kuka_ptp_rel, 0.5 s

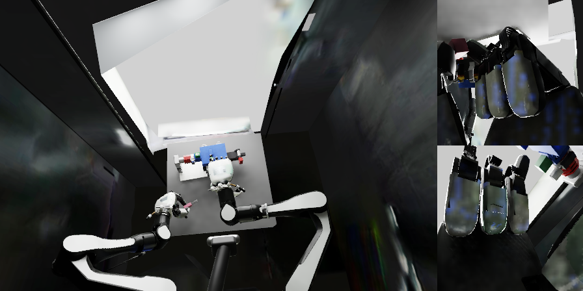R joints -14 -85 42 -99 -82 35, 439 30 164, 30 66 -69, -93 3 -37, 77, tips 44 121 73, 49 19 82, 23 78 2, 36 76 -13, 48 75 -28. L joints 49 -43 23 100 59 -103, 316 163 69, 31 -81 -51, 85 48 -24, 12, tips 30 -95 63, 34 -60 68, 9 -85 -1, 27 -83 -16, 40 -82 -29. Camera 74 8 1189, 43 0 -90, -4 -100 -2

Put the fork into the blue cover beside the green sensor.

R: GRIP(82.7)
L: PTP_REL {A1 -10.80, A2 4.43, A3 1.64, A4 -20.08, A5 -10.56, A6 3.64}
L: GRIP(0.0)
